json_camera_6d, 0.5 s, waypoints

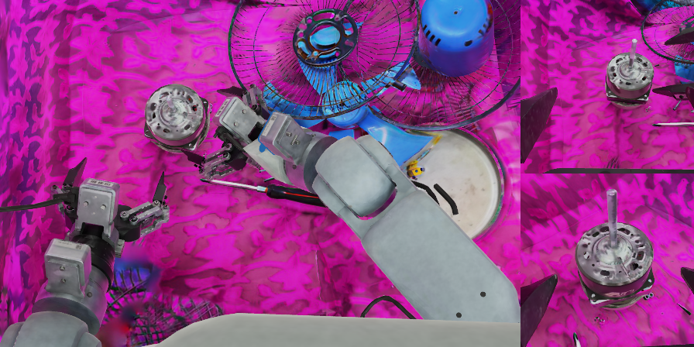R -88 -77 1112, -68 -28 68, 50 -85 16, 101. L -176 -10 995, 13 -68 72, 98 17 -2, 101. Camera 1202, 0 -19 -98
{"right": {"position": [-0.088, -0.077, 1.112], "rotation": [-0.528, -0.451, -0.719, 0.504, -0.848, 0.162], "gripper": 0.101}, "left": {"position": [-0.176, -0.010, 0.995], "rotation": [0.111, -0.710, -0.696, 0.985, 0.172, -0.018], "gripper": 0.101}}

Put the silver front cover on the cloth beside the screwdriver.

{"right": {"position": [-0.125, -0.088, 1.153], "rotation": [-0.529, -0.453, -0.718, 0.505, -0.848, 0.162], "gripper": 0.101}, "left": {"position": [-0.177, 0.010, 0.991], "rotation": [0.112, -0.710, -0.695, 0.985, 0.173, -0.018], "gripper": 0.101}}
